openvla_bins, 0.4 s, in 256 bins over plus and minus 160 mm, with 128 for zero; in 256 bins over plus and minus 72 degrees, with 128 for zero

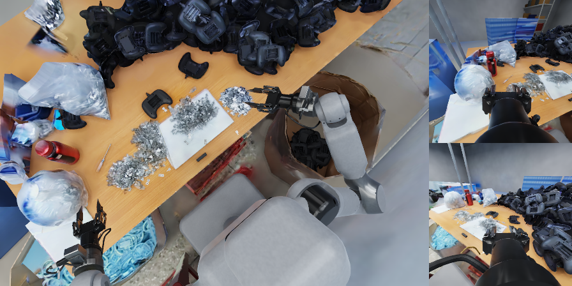R 119 -168 1055, -85 -19 49, 31 -94 17, 45. L -418 208 974, -31 -60 74, 92 -39 7, 56. Camera 1906, 0 -20 -98

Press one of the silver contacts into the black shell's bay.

88 193 156 124 138 109 81 178 67 148 126 127 117 159
